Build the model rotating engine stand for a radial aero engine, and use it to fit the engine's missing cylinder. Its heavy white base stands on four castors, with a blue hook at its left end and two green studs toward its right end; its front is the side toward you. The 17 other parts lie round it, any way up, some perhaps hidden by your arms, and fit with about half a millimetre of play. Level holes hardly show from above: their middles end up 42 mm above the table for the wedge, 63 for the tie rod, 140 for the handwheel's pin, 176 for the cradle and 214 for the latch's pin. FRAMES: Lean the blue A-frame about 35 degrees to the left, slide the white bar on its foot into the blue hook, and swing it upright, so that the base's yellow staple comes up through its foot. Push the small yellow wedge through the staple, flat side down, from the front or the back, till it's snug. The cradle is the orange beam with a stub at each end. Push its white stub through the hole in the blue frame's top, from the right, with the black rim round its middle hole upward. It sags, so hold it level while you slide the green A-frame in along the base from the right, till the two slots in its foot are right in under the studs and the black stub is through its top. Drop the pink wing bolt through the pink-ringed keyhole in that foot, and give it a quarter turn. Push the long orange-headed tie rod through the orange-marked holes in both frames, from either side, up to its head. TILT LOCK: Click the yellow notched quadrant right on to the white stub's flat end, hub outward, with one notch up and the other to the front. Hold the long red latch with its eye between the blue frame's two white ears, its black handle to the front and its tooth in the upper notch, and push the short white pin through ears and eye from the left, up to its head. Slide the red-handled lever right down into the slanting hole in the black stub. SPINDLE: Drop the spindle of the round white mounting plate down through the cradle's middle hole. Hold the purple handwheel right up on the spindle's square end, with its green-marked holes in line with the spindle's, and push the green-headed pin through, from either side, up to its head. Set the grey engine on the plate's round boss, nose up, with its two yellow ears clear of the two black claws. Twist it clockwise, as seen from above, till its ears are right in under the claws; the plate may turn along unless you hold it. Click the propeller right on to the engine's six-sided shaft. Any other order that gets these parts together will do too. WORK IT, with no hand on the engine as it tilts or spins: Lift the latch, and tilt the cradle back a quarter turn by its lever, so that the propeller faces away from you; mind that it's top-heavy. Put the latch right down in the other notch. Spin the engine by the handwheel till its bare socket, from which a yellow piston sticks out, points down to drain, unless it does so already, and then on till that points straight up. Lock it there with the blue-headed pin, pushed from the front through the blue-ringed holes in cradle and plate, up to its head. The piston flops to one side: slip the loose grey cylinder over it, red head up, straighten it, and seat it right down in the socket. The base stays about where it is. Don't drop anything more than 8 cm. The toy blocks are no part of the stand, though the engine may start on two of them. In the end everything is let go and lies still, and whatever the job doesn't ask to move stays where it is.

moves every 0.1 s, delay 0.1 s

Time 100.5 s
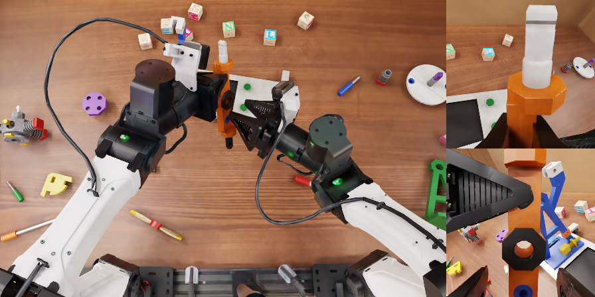C573 R507667324421515559559543568050 L501659336560542568580462453016

hold
hold
R513499501499503498500 L502504509499495495490
R525498502499506497500 L505509518497489491490
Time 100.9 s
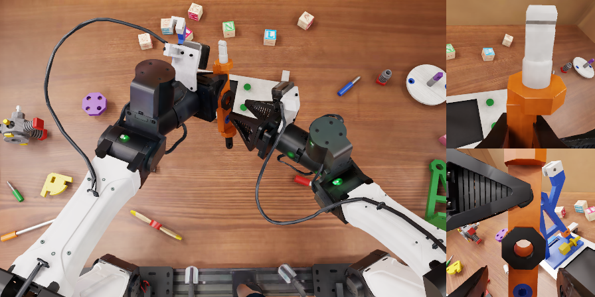C573 R509668324422518560561543567050 L501658337561540569579461453016

R543494513500513494500 L507520530493480481490
R554494523500518492500 L509531538489472474490
R564495529499523489500 L508537537486466463490
R568489532500525488500 L505540534485463455490
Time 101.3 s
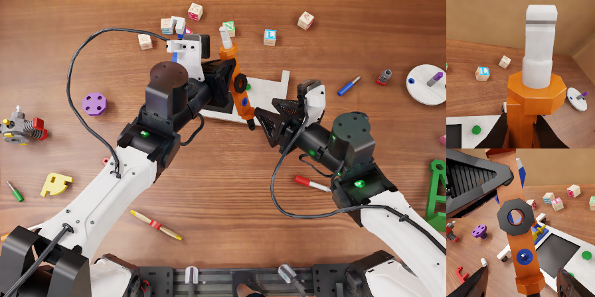C573 R526671328435530570575541552050 L507663348555525580574441467016

R572481530501527486500 L499540523485463447490
R574477528502527485500 L494540516486464442490
R577478519501527484500 L486537507487469443490
R579480513499527483500 L479534501489473445490
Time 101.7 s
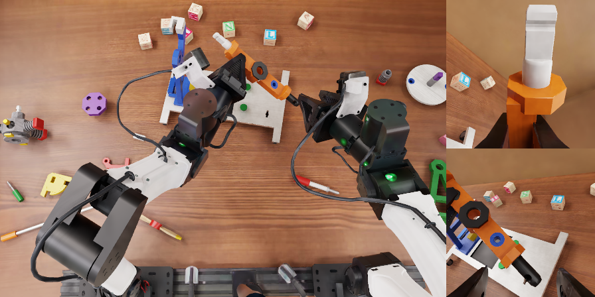C573 R550671334462544582591531526050 L510672354537505593537408490016

R580479502497526483500 L469525501491479458490
R579477496497526483500 L464518504493485470490
R575476487496525483500 L466510506496490483490
R571477480495523484500 L469506507497493491490
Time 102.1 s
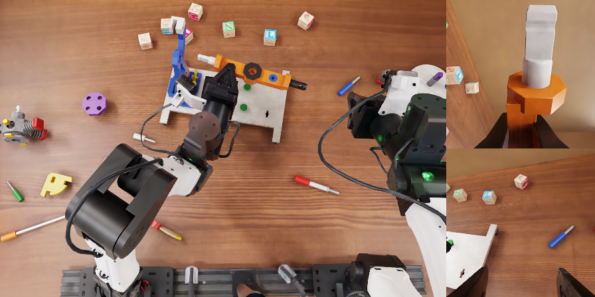C573 R576670331493557582598517497050 L503678353524499597503400498016

R561478478496520486500 L478506506498494495490
R551479479497517487500 L487503504499496497490
R535481485498512489500 L494501502499498498490
R526482490499509491500 L494503502
